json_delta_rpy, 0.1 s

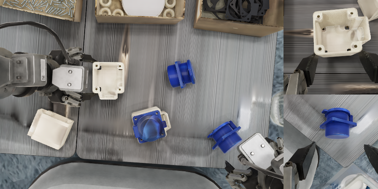R 202 -201 99, 8 5 -100, 69 -72 2, 75. L 314 112 62, 5 -50 -86, -99 -10 0, 60. Camera 310 37 712, -3 -4 -100, 12 -99 4

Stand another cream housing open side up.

{"left": {"position": {"x": 1.1, "y": -0.1, "z": -2.5}, "rotation": {"roll": 0.0, "pitch": -0.4, "yaw": 0.0}, "grip": 0.56}}
